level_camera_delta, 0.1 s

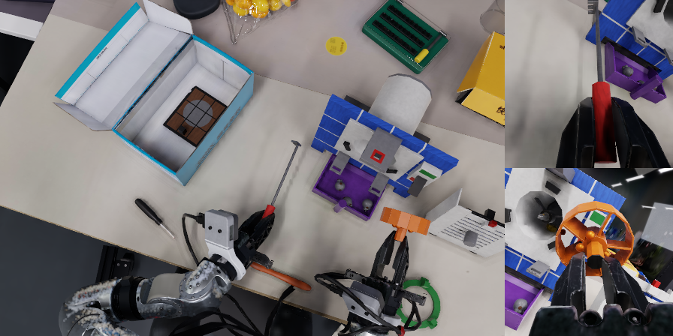R 218 662 76, 31 -23 92, 77 -52 -38, 13. L 23 748 128, 59 35 73, 77 -51 -38, 13. Camera 807, 0 96 28, 100 0 0

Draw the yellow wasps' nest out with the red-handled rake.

R500500500500500500487 L508488493498516482487
